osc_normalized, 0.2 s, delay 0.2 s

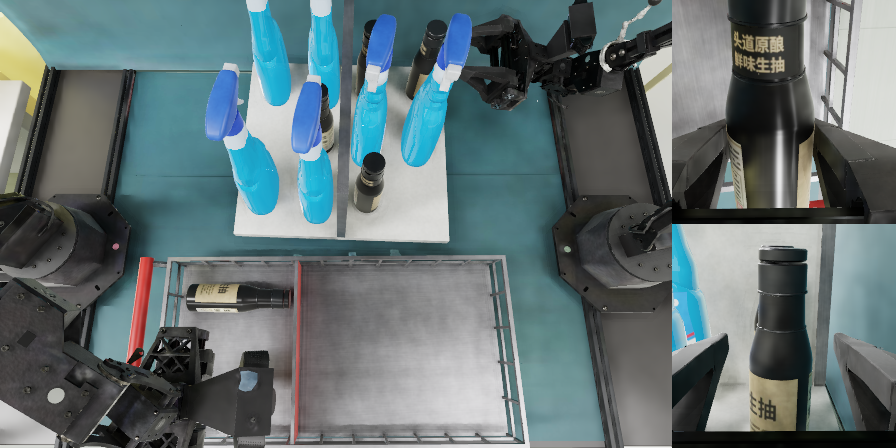R 301 -197 158, 4 97 25, 100 -5 2, 57. L -219 174 164, -15 -9 -99, -99 0 15, 40. Camera -140 5 688, 28 1 -96, 0 -100 0

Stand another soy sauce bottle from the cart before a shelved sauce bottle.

[-0.012, 0.004, 0.116, -0.009, -0.006, -0.029, -0.80, 0.054, -0.006, 0.009, -0.090, -0.021, -0.004, 1.00]
